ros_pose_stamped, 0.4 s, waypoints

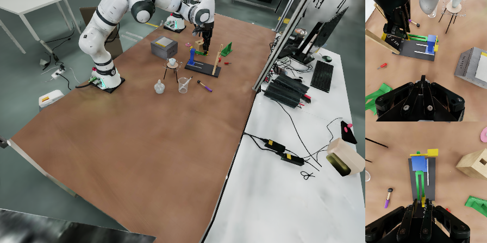R 518 25 162, 15 1 -99, -11 99 -1, 30. L 388 172 193, 11 -33 -94, -95 -31 0, 0. Camera 860 -1147 876, -22 54 -81, 89 46 7
right_pose: {position: {x: 0.5179, y: 0.0251, z: 0.1619}, orientation: {x: -0.055, y: 0.996, z: 0.001, w: 0.074}}
right_gripper: {position: 0.0300}
left_pose: {position: {x: 0.3876, y: 0.1719, z: 0.1928}, orientation: {x: 0.797, y: -0.578, z: 0.144, w: 0.104}}
left_gripper: {position: 0.0000}

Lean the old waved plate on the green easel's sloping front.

right_pose: {position: {x: 0.5214, y: 0.0182, z: 0.2261}, orientation: {x: -0.004, y: 0.997, z: 0.028, w: 0.066}}
right_gripper: {position: 0.0297}
